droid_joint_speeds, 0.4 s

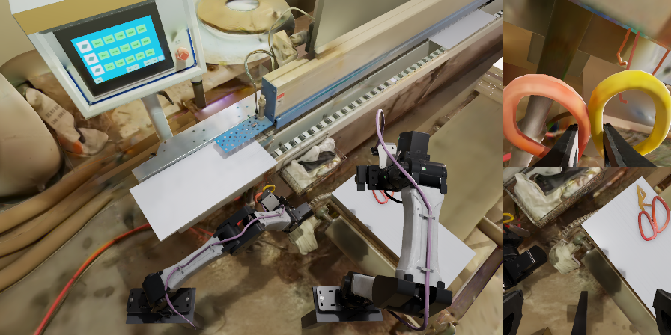R joints -14 74 91 -78 -7 -11, 277 -348 424, 48 0 -88, -2 -100 -1, 90. L joints -58 168 124 -33 -75 -103, 413 -56 70, 85 46 -24, 52 -74 43, 16. Camera -137 14 1123, 55 -1 -84, -1 -100 0

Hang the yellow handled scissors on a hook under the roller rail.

[0.00, 0.00, 0.00, 0.00, 0.00, 0.00, 0.00, 0.00, 0.00, 0.01, -0.02, 0.00, -0.01, 1.00]
